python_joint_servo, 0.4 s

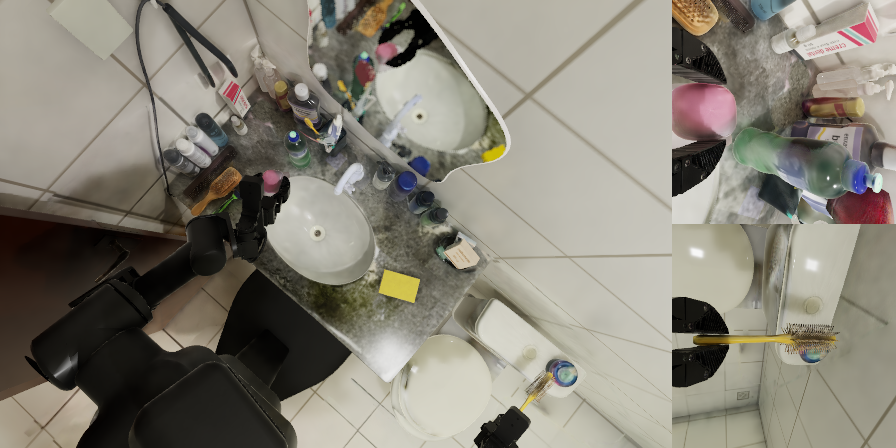R joints 39 -48 -24 -115 -37 56 -17, 289 -609 47, 43 -46 -77, -1 -86 51, 11. L joints 25 19 -4 -131 51 34 62, 365 311 82, 62 40 -67, 54 -84 0, 59. Camera 317 25 1070, 7 7 -100, 65 -76 -1
right.servo_j([0.681, -0.844, -0.426, -2.009, -0.642, 0.986, -0.291])
right.gripper.move(0.011)
left.servo_j([0.431, 0.333, -0.067, -2.289, 0.892, 0.593, 1.085])
left.gripper.move(0.059)

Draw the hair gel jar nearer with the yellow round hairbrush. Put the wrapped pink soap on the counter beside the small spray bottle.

right.servo_j([0.608, -0.928, -0.322, -1.800, -0.565, 0.883, -0.242])
right.gripper.move(0.000)
left.servo_j([0.365, 0.382, 0.042, -2.177, 0.987, 0.577, 1.055])
left.gripper.move(0.018)
